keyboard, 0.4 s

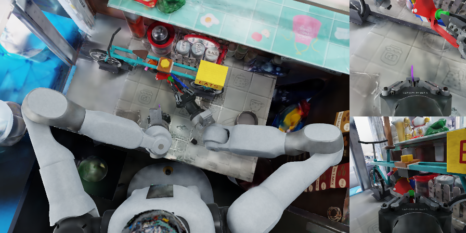R -7 1057 335, -54 19 82, 84 13 52, 12. L -63 1152 228, -2 86 51, 100 -3 8, 4. Camera 1182, 0 98 18, 100 0 0

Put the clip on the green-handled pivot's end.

R> x12 L> a6 r16 w26 i7 e8 l10 x4
